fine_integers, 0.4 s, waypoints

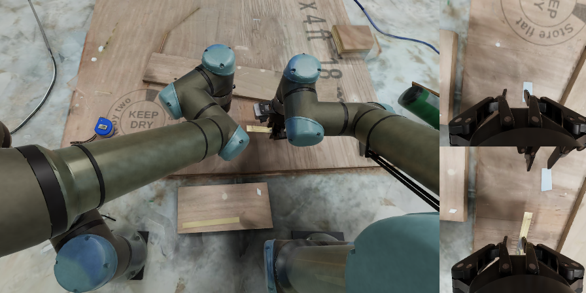R 407 -171 54, 0 0 -100, 99 17 0, 38. L 431 20 53, 0 0 -100, 98 22 0, 45. Camera 73 12 750, 36 0 -93, 2 -100 1
40733,-17063,5386,-20286,-23988,64,3767,43129,1972,5333,-19630,-24516,-48,4461

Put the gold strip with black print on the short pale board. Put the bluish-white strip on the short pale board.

43728,-17749,2807,-22648,-21753,82,3786,47490,1758,2783,-19519,-24593,-53,4471
